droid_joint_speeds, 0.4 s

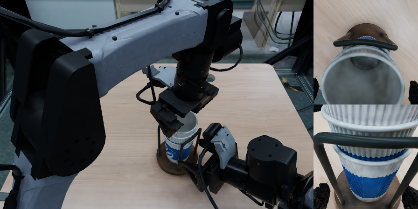R joints 50 106 24 64 0 0, 268 8 67, 61 72 -32, 77 -64 1, 76. L joints -45 123 119 -88 -4 -93, 300 37 149, 4 7 -100, 74 -67 -2, 94. Camera -55 86 554, 70 1 -71, 1 -100 0

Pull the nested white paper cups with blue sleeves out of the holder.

[-0.01, 0.00, 0.00, 0.00, -0.03, 0.00, 0.41, 0.00, 0.00, 0.01, -0.01, 0.00, 0.00, 0.00]
